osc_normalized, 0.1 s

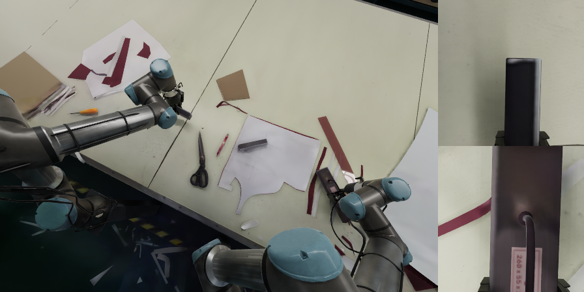R 569 -668 47, 0 0 -100, -71 70 0, 58. L 630 217 81, 0 0 -100, 100 -5 0, 30. Camera 294 -178 920, 28 13 -95, 42 -91 0

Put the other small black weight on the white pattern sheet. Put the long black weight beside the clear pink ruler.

[-0.004, -0.004, -0.033, 0.002, 0.000, -0.038, 0.21, -0.042, -0.169, 0.002, 0.001, 0.000, 0.049, 0.83]
